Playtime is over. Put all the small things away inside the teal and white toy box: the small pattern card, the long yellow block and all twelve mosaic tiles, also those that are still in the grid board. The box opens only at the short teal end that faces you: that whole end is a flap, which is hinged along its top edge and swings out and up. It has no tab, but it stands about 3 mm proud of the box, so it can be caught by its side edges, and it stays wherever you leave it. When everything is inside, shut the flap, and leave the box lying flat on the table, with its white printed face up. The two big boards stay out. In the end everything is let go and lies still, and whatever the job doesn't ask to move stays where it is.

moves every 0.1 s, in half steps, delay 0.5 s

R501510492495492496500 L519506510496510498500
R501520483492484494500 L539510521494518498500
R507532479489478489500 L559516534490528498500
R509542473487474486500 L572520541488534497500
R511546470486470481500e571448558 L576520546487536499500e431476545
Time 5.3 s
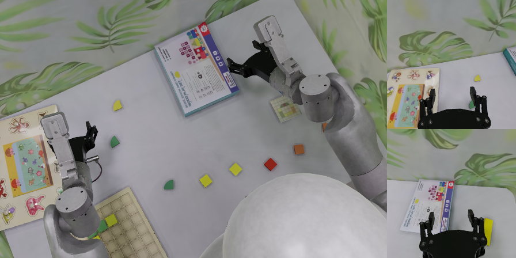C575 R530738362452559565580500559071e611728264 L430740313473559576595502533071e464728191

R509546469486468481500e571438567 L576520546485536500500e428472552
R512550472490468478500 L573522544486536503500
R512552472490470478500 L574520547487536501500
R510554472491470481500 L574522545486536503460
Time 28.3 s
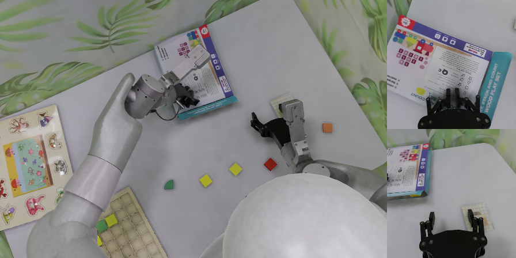C575 R552770335472553580595501533070e641706258 L498771349537585537570501429009e444701252

R505508498 L495520487
R502502496 L495520487
L495520487
L495520487
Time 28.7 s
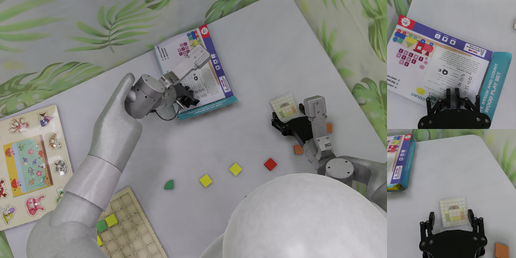C575 R565774336473556578595500532070e647697258 L499771349537585537570501429009e444701252

L495520487
L495520487
L495520487
R504504500497496501500 L495520487
R508510501497490503500 L495520487
R513512501498488504500 L495520487
R515514500499488502500 L495520487
R513512499497492501500 L495520487
R510510502 L495520487
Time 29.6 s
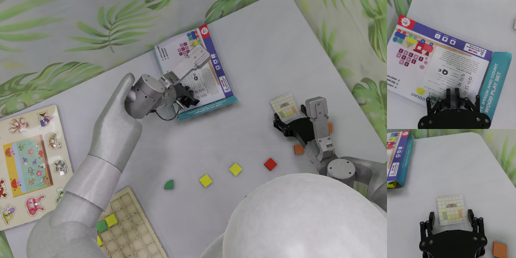C575 R566775336473557578594501533070e648696258 L499771349537585537570501429009e444701252

R504508502 L495520487
R502508501 L495520487
R500508500 L495520487
R500506500 L495520487
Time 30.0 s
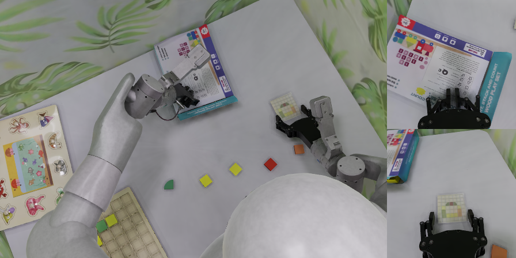C575 R567777336465557574591504540070e650692261 L499771349537585537570501429009e444701252

R497504501 L495520487
R497504501 L495520487
R498504499 L495520487
R499504497 L495520487
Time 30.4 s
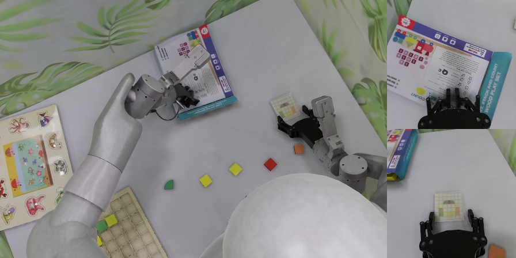C575 R568779336465558574591504541070e650691261 L499771349537585537570501429009e444701252

R499504497 L495520487
R500500500 L495520487
L495520487
L495520487
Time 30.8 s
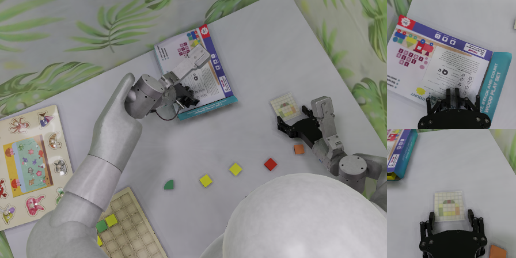C575 R568780336465558574591504541070e649692261 L499771349537585537570501429009e444701252

L495520487
L495520487
R498500499 L495520487
R496500498 L495520487
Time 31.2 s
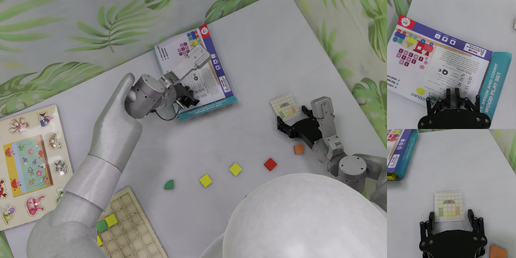C575 R568780336464557574591504541070e649692261 L499771349537585537570501429009e444701252

R494502498 L495520487
R491502496 L495520487
R493502497503500497500 L495520487
R496504498504500495500 L495520487
R498504499 L495520487
R498504499502500496500 L495520487
R501504498 L495520487
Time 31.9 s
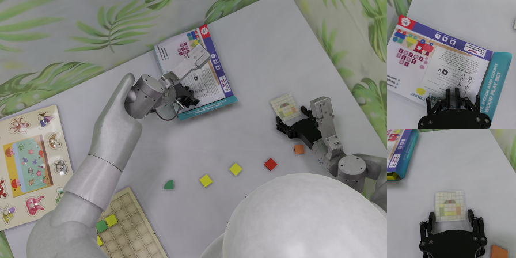C575 R567780336465558574591504541070e649692261 L499771349537585537570501429009e444701252

L495520487
L495520487
L495520487
L495520487
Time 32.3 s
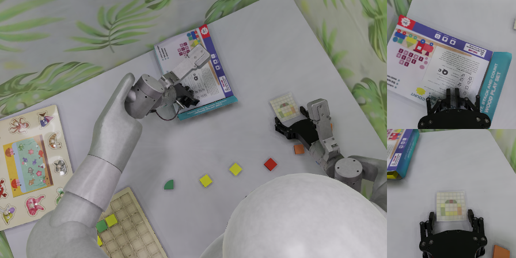C575 R567780336466557575591501541070e649694260 L499771349537585537570501429009e444701252

L495520487
L495520487
L495520487
L495520487
L495520487
R501502498498500499489 L495520487
R501502498498500499489 L495520487
R499502497500500500492 L495520487
R499504497500500500495 L495520487
R499504497498500499495 L495520487
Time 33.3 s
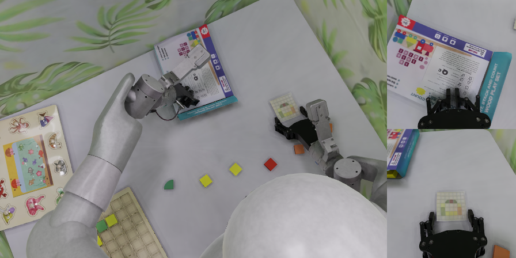C575 R567780336466557575591500541070e648694260 L499771349537585537570501429009e444701252

R501504498498500499495 L495520487
R501502498498500499505 L495520487
L495520487
R501504498 L495520487
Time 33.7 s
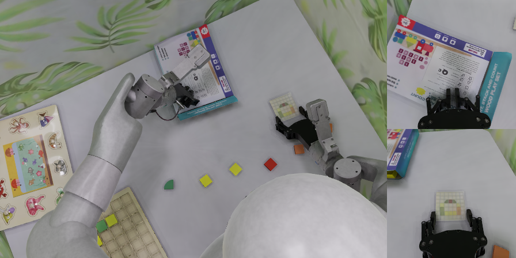C575 R567780336466556575591500541065e648694260 L499771349537585537570501429009e444701252

R501504498 L495520487
R501504498 L495520487
R501504498 L495520487
R502502496 L495520487
R502502496 L495520487
R502498496500500500508 L495520487
R501492498 L495520487
R501482498 L495520487
R501474503 L495520487
R490464493502490501500 L495520487
R480460481502482501500 L495520487
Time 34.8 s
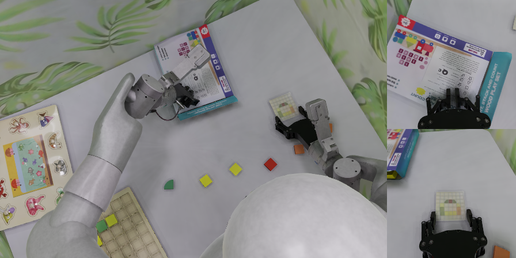C575 R567780336466557575591500541065e648694260 L499771349537585537570501429009e444701252

R475468472502478501500 L495520487
R472476469504476502500 L495520487
R471482470504474502500 L495520487
R472486469502474501500 L495520487
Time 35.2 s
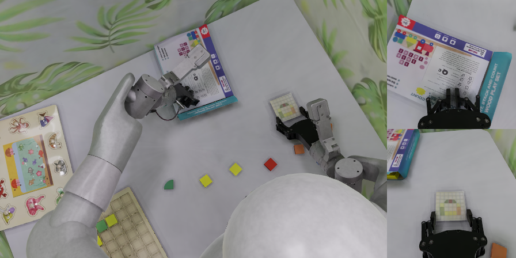C575 R566777335466558574591500542065e650692261 L499771349537585537570501429009e444701252

R472488469504476502500 L495520487
R470488468504476502500 L495520487
R467490466502476501500 L495520487
R464490467504474502500 L495520487
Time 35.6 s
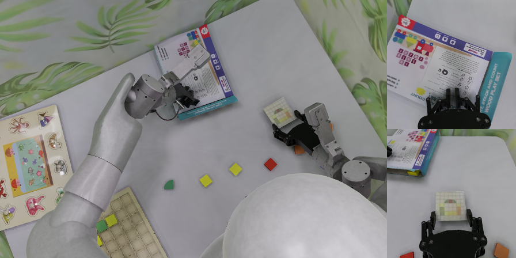C575 R562772329454557569583500555065e652685265 L499771349537585537570501429009e444701252

R452490464503478503500 L495520487
R442492467503482503500 L495520487
R430492475502492505500 L495520487
R426492486504502506500 L495520487
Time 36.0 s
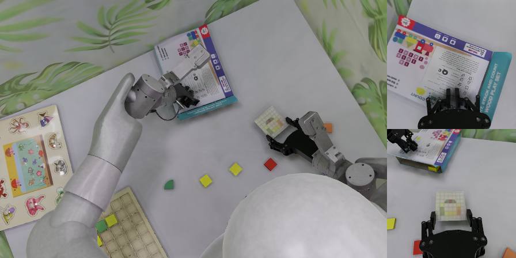C575 R556771322443556560573500569065e653681269 L499771349537585537570501429009e444701252

R424492496506514507500 L495520487
R425494503504520506500 L495520487
R433496509503524508500 L495520487
R440496514504526506500 L495520487
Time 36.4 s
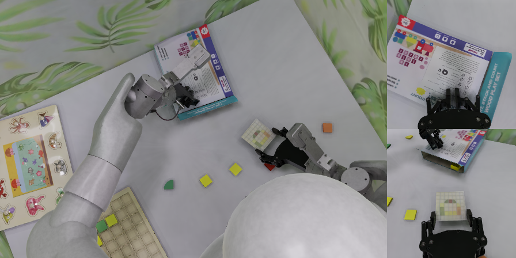C575 R547771314435556552562499579065e652684268 L499771349537585537570501429009e444701252

R446500514502526505500 L495520487
R448496515502524505500 L495520487
R452498516503524503500 L495520487
R452498516505526504500e423554456 L495520487
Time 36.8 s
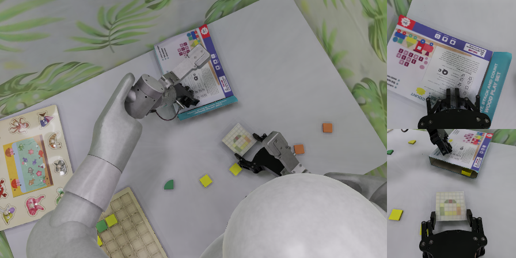C575 R534772312439554558569499573065e645700258 L499771349537585537570501429009e444701252

R451500518504526506500e417550460 L495520487
R452502516502526505500 L495520487
R451500523505524504500 L495520487
R449500524507524505500 L495520487
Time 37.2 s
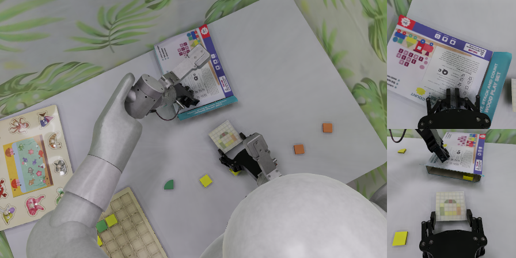C575 R525774314450553569580499560065e632714249 L499771349537585537570501429009e444701252

R460498528508518506500 L495520487
R469498528508512506500 L495520487
R487496521507506503500 L495520487
R493494510 L495520487
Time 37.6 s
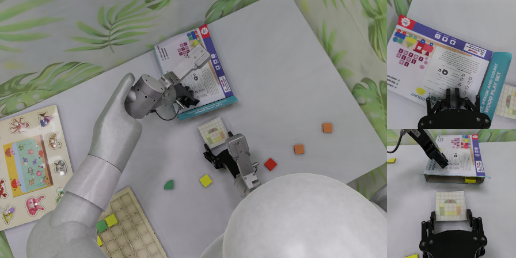C575 R516776316462551577589499545065e617723242 L499771349537585537570501429009e444701252

R499494506 L495520487
R499492506 L495520487
R499492506 L495520487
R499492506 L495520487
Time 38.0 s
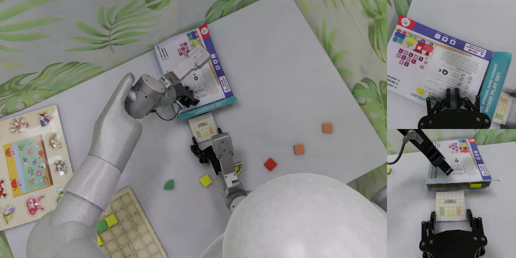C575 R510777320469547583594500535065e605728241 L499771349537585537570501429009e444701252

R500494504 L495520487
R501496503 L495520487
L495520487
L495520487
L495520487
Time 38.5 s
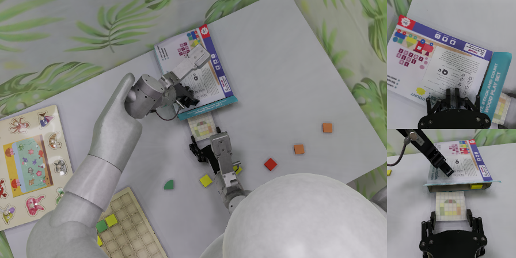C575 R509777321469546583594500535065e604728241 L499771349537585537570501429009e444701252

L495520487
R499500506 L495520487
R497500512 L495520487
R494500515 L495520487
R494502515 L495520487
R494502515 L495520487
R494502515e499506523 L495520487
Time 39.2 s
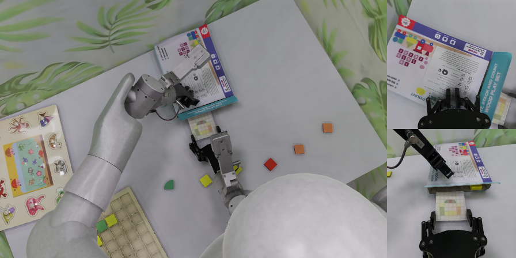C575 R509776321469545584594500534065e604728242 L499771349537585537570501429009e444701252

R493502510e501506524 L495520487
R495500513 L495520487
R495504511 L495520487
R495504513502500501500 L495520487
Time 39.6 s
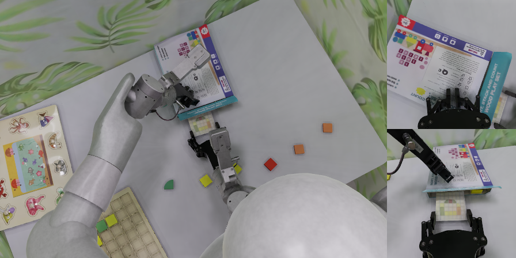C575 R508776324470545584594500534065e603729243 L499771349537585537570501429009e444701252

R494504515 L495520487
R494504515 L495520487
R494502515e498504521 L495520487
R496504509e502502520 L495520487
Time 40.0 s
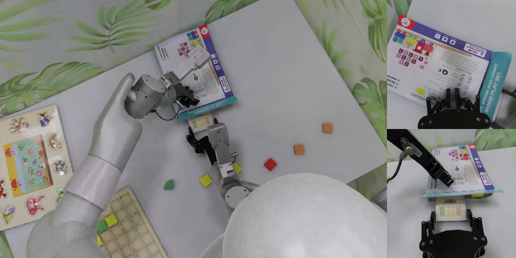C575 R507776327470545584594500534065e602730246 L499771349537585537570501429009e444701252

R495500511504498500500 L495520487
R495504511 L495520487
R495504513 L495520487
R494502515502500501500 L495520487
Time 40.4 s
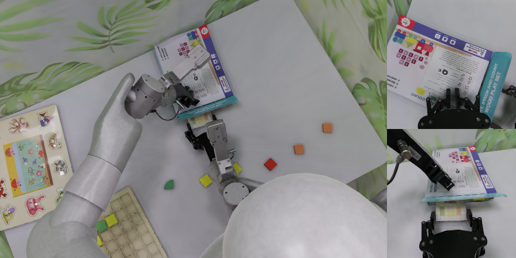C575 R506776329470544585594500534065e601730248 L499771349537585537570501429009e444701252

R494502515 L495520487
R494502515502500501500 L495520487
R495502511 L495520487
R495502511e501502518 L495520487
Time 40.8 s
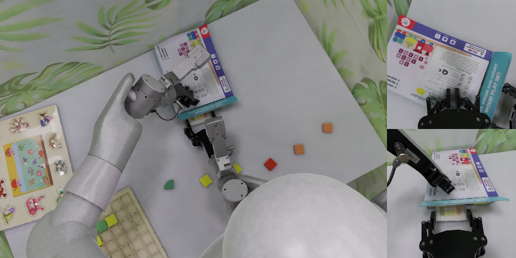C575 R505776332469542585594500534065e600731251 L499771349537585537570501429009e444701252

R495502511502498501500e500502522 L495520487
R494502515 L495520487
R495504513502500501500 L495520487
R495502513 L495520487
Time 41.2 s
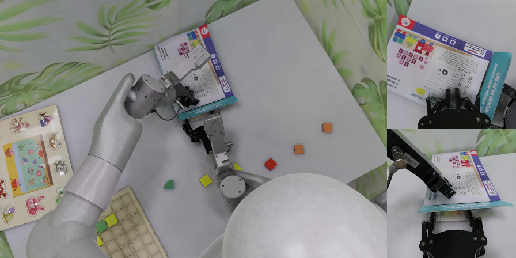C575 R504777334469541586594500534065e599731253 L499771349537585537570501429009e444701252

R495502511502500501500 L495520487
R495504513 L495520487
R495504513502498501500 L495520487
R494502515504500502500 L495520487
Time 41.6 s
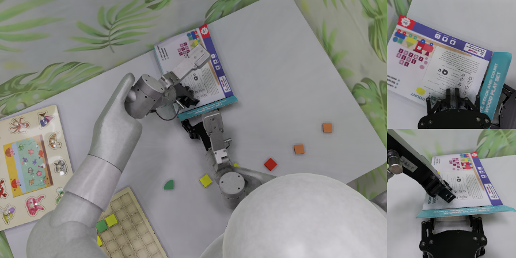C575 R504777337469540586594500534065e599732256 L499771349537585537570501429009e444701252

R496504514 L495520487
R495504513e496500520 L495520487
R497502507e501500518 L495520487
R498500504 L495520487
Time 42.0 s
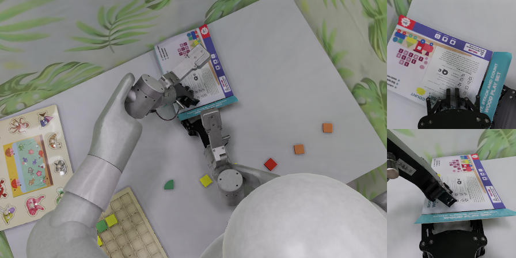C575 R502777339469539587594500534065e597732257 L499771349537585537570501429009e444701252

L495520487
L495520487
L495520487
L495520487
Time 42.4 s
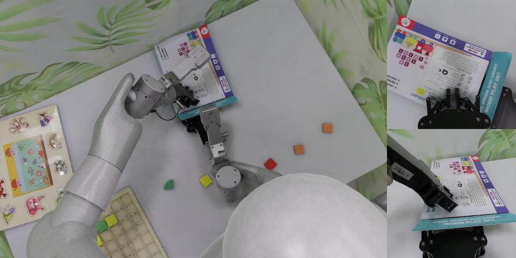C575 R502777342469537587594500534065e596732259 L499771349537585537570501429009e444701252

L495520487
L495520487
R500502500500500500514 L495520487
R499504502500498500506 L495520487
R501500492500498500505 L495520487
R504496484 L495520487
R512494462 L495520487
R519494445 L495520487
R525494432494492498500 L495520487
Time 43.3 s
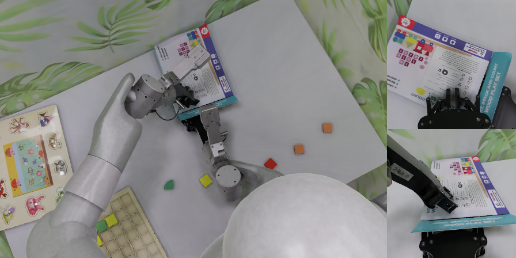C575 R502778342468537587594500534067e597732260 L499771349537585537570501429009e444701252

R530490430491484496500 L495520487
R530490439493474497500 L495520487
R527492446494466498500 L495520487
R529494458497462497500 L495520487
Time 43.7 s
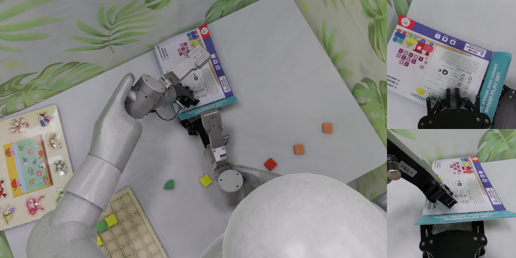C575 R503776338468537587594500534070e600731259 L499771349537585537570501429009e444701252

R528494466498462495500 L495520487
R525494472500462496500 L495520487
R524492475501462498500 L495520487
R525494478501464498500 L495520487
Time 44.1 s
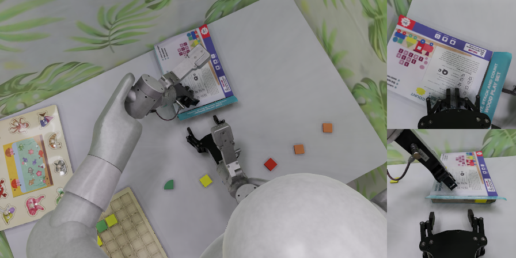C575 R507773326457540581588501547070e612727256 L499771349537585537570501429009e444701252

R525494478501464498500 L495520487
R533492468501464498466 L495520487
R541492459501464498466 L495520487
R553500447502488496476 L495520487
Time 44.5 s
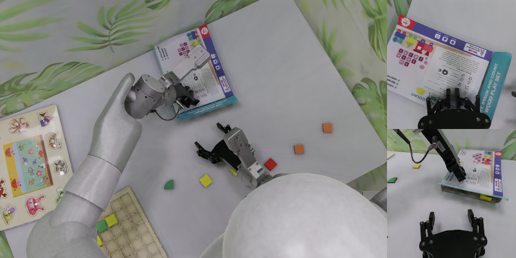C575 R511772318437542565572501569070e628718263 L499771349537585537570501429009e444701252

R560506441500512496493 L495520487
R548514433494526498500 L495520487
R539516445496532498500 L495520487
R525514456496528500500 L495520487
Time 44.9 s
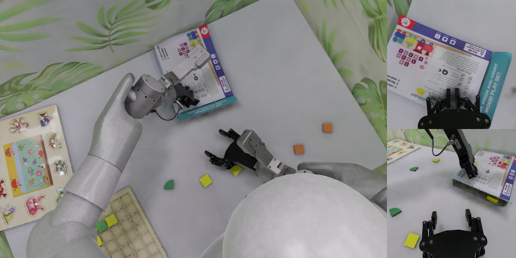C575 R515770312422542546552501586052e638707271 L499771349537585537570501429009e444701252

R520518463496524500500 L495520487
R513520475497516501500e490516452 L495520487
R506522481497510501500 L495520487
R505512493 L495520487
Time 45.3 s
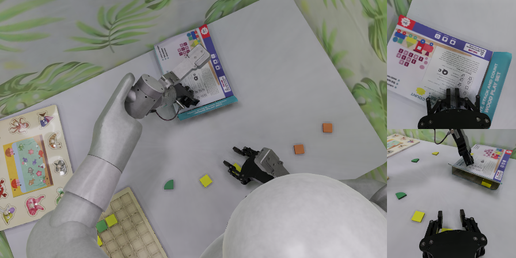C575 R526771303428543554559498580037e643701268 L499771349537585537570501429009e444701252

R503504499 L495520487
L495520487
L495520487
L495520487
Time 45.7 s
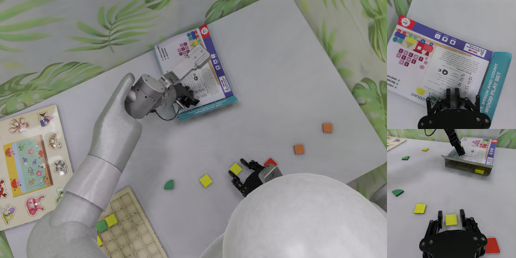C575 R529774297436544563570500571037e642705258 L499771349537585537570501429009e444701252

L495520487
L495520487
L495520487
R500506500 L495520487
R501512498500496500500 L495520487
R498516499 L495520487
R499510502 L495520487
R499510502 L495520487
R498512499 L495520487
